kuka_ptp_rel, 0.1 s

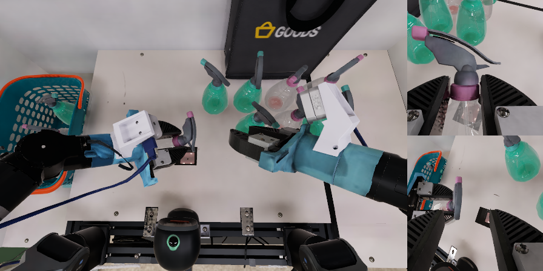R joints 9 57 -49 46 54 -14, 239 -101 250, 44 67 -60, 32 -74 -59, 50. L joints -21 76 -42 -64 43 92, 247 38 158, 25 -74 -62, -94 -34 4, 31. Camera 140 -26 583, 28 1 -96, 1 -100 -1

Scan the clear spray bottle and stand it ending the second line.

R: PTP_REL {A1 0.13, A2 -0.39, A3 0.92, A4 1.66, A5 -0.18, A6 0.39}
R: GRIP(50.6)
L: PTP_REL {A1 -0.76, A2 -1.11, A3 1.53, A4 -3.58, A5 -1.26, A6 1.45}
L: GRIP(0.0)
